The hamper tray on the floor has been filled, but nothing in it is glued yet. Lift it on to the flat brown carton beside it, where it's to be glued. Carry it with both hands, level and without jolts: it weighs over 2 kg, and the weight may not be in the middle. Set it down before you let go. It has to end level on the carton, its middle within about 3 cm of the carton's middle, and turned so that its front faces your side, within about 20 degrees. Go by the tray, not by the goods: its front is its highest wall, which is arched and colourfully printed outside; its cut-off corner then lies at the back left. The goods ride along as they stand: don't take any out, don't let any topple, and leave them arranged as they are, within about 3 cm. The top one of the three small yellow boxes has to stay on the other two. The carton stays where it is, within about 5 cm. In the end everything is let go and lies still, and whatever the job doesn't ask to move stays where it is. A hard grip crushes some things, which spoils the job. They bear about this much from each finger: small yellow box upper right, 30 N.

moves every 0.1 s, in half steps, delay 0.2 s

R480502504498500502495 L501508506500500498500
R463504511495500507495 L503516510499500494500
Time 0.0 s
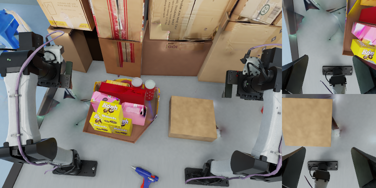C559 R601653339504587549600501490087 L424652352503589545600501491087

R426512519489500511488 L506532517501500490486
R404520526484504516490 L511544523502500484486
R385528528480508521483 L515552524505500479480
R378532525479512523489 L519548524511500476489
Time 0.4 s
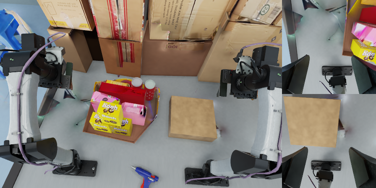C559 R590655343497589546600506495073 L424658353505591541600498491074

R378540523477516523483 L525544521515500474482
R376544525477516523489 L527538521519500473488
R379550531479516523482 L531536520519500473482
R377556535481516525488 L533536520519498473489
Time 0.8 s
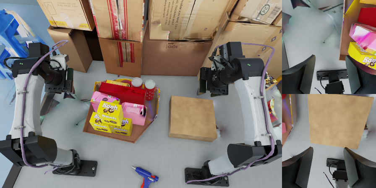C559 R569663347487593534599515494052 L426671355514591539599488492052

R378568539483514526493 L535536520517498472493
R375580536481512529500 L536536518517498472500
R387588532479510529500 L534532516517498474500
R397588531481508529500 L534528514517500476500
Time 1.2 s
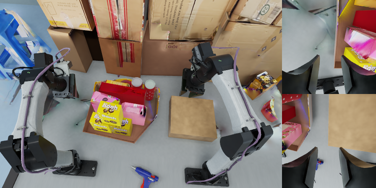C559 R551673351481595525597523489040 L429681356524588541597477493041

R420574524485508526500 L530514514517500478500
R436560518489506524500 L526504515516498480500
R455534512494504519500 L520490514514498486500
R469516508496504513500 L515482510513500488500
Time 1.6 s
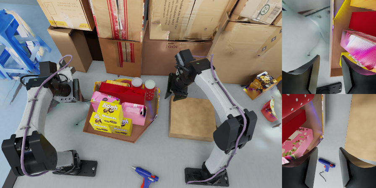C559 R539687354472595517594530484040 L433689356531585543595469493041

R478506505497502510500 L511478507511500493500
R484506500495502507500 L510480503509500493500
R486506498495500507500 L510480501507500493500
R487508496493500505500 L510482499507500493500
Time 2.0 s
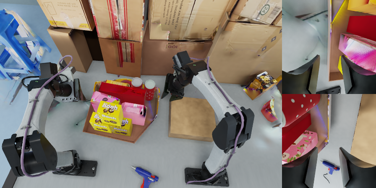C559 R537688356469593519593534483040 L434689357532584545594468493041

R489508495495500505500 L508484499505500495500
R492506497 L504490500
R496500497
hold
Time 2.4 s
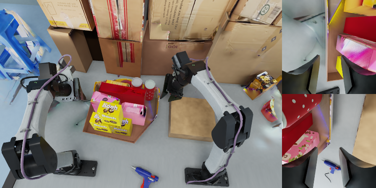C559 R535688356467593517592535482040 L435687357534581547594466492041

hold
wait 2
R496518500 L504520500
R490534503 L510538499
R480558504 L518564496
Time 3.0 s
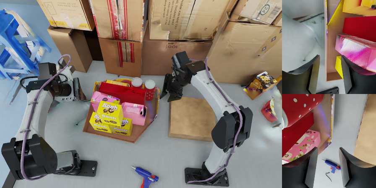C559 R535689355467593516592536482040 L435687357534581548593465492041

R475570511502500498500 L522574499
R480554515 L517550506
R480552521 L514544514508500503500
R483554524508502499500 L512548519511498505500
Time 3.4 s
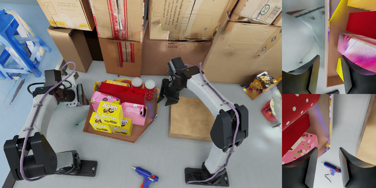C559 R532699353467594512592535482040 L438699354536582544593463493041

R486562520506502499492 L514562512507498505492
R488568520506502497492 L511564511505498505492
R494544519506502497500 L502538518507498505495
R495532521508502499495 L500536518505498507494
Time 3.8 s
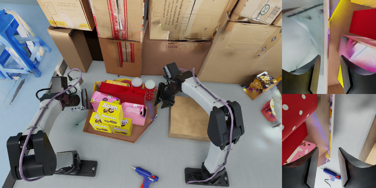C559 R529709354467594512592535482033 L441707354537581545592462493034

R494528519508502499495 L502540516503498506494
R498526514506502497500 L501540508499500506500
R501520510503502496490 L499532504499498506490
R503510510503502496491 L497518506499500506490
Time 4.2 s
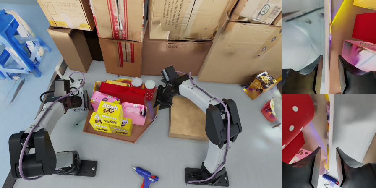C559 R528714355466593514592536482028 L441711355537580548592462492029

R505504509506502497495 L497514504499500506494
R505504507 L498514502497500506500
R507502507 L498514502497500506500
R505500507 L498512500497500506500
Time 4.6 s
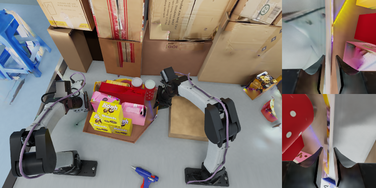C559 R527715356466593514591536482019 L441712356536580549592463492020

R505498507503502496481 L496508500499498504481
R505498505501502496481 L496504500500498502481
R504498503502502498492 L498502500500500502492
R500496504 L494504501
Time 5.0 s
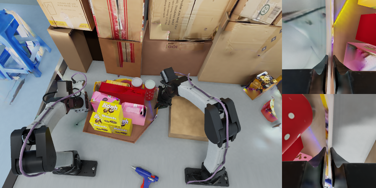C559 R528715356467593515592535482004 L442713356536580548593464490004

R500496504 L494504501
R500496504 L494504501
R500492504 L494498501
R500486504 L494494501
R500478504 L496484500
R500468504 L496476500
R500460504 L496468500
R498454502 L496460500
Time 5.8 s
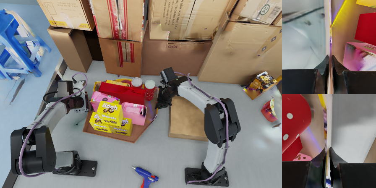C559 R528715356468594515592534482004 L442713356535581547593465490004

R497450504 L496458500
R497446504 L496454500
R499446506501500506497 L496454502500494496497
R499448508501500508497 L499456504501494496497
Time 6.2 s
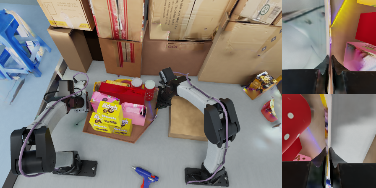C559 R528715356470594515593532482003 L442713355534582546594467490004

R499448510503500508497 L499456506503494496497
R499450508503500508497 L499458508503494496497
R499450508503500508497 L497458508503494496497
R499450510503500508497 L497458508503494496497
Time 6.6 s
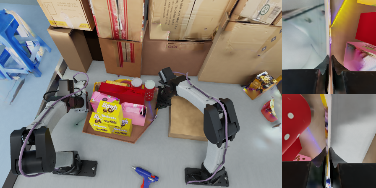C559 R528715355471595514593531482003 L442713355534583545594467490003

R497454510505500509497 L497460510505494495498
R498460512507500509497 L498464514509496495498
R498468514507500509497 L496468519512496497498
R498470516509500509497 L497472523514496496498
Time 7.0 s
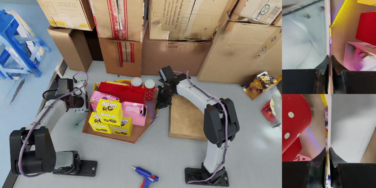C559 R528712354471595512593530482004 L442711353534585541594466492003

R498472516509502507497 L497474529516498496498
R500478514509502505496 L500476530516500498498
R499480512509502505496 L500478530516500498498
R499482510507502505496 L499480528516500498498
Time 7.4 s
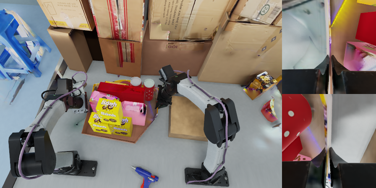C559 R528711355470595512593532483004 L442710352534585541594466494003

R499484508506502503496 L499484526514500498498
R499488508504502503496 L499488524512500499497
R499488506504502503496 L497488525512500499497
R497488506504502503496 L497488525512500499497
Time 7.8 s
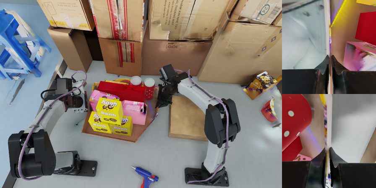C559 R528710355469594513593533483004 L442709353535584542593465493004

R497490506 L497490525512500501497
R497490506 L497490523510500501497
R497490506 L497492523510500501497
R497490506 L497492523510500501497
R497492504 L496492521510500501497
R497492504 L496494521510500501497
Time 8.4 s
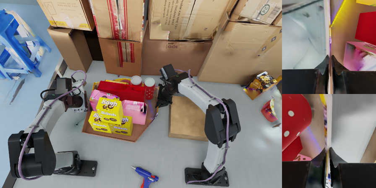C559 R528710356469594514593533483004 L442708353535583543593465493004

R496492502 L498494518510500501497
R496492502 L498494518510500501497
R496492502 L498494518508500501497
R498494502 L498496516508500501497
R498496500 L498496514506498501497
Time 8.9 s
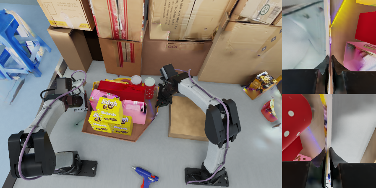C559 R528710356469594515593533483004 L442708354535583544593464492004

R496496499 L497498510
R496500497 L497500506
R495500495 L497500504
R497500494 L496500502
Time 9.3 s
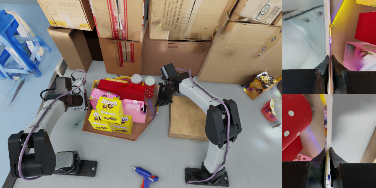C559 R528709357469594516592534483004 L442708355535582546593464491004

R497500494 L496502502
R497500494
R497500494
R497500494
R497500494
R497500494
R497500494
R497500494 L498502500
R497498492 L498500500500500500497
R500496484500506500496 L499498508500506502497
R501496478500510500496 L500496514500510502497
R502496464500520500496 L503496528500520502497
